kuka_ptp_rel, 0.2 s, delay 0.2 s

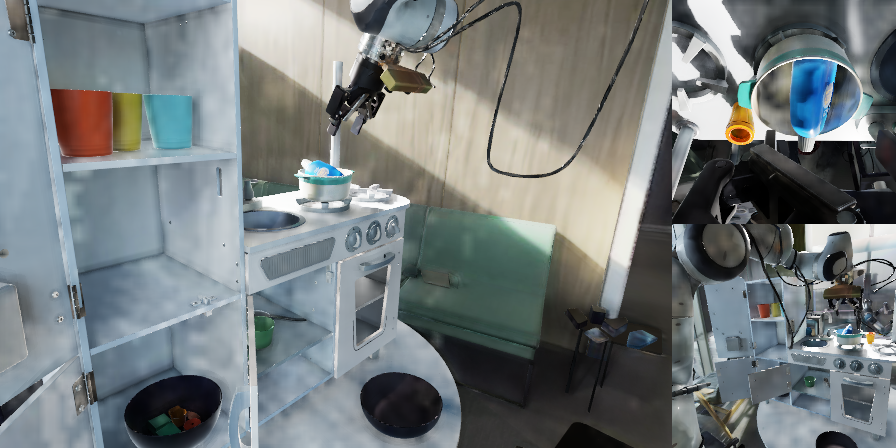R joints -21 9 9 -93 10 131 -25, 716 -138 628, 47 5 -88, -12 99 -1, 74. Camera 46 472 672, 72 -64 -27, -66 -75 4

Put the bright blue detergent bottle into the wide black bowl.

PTP_REL {A1 -0.03, A2 0.05, A3 0.02, A4 0.00, A5 0.02, A6 0.05, A7 -0.02}
GRIP(73.7)
